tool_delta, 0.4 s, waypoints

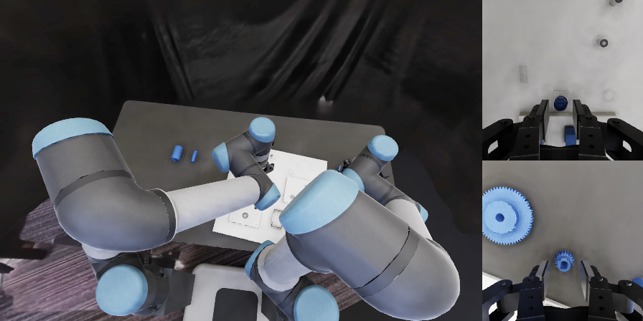R 407 900 344, 0 100 0, 20 0 -98, 31. L 67 900 390, -2 100 -4, 97 1 -23, 24. Camera 951, 2 90 44, 100 -2 0

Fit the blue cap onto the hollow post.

R500500499500500500499 L500500482500500500500
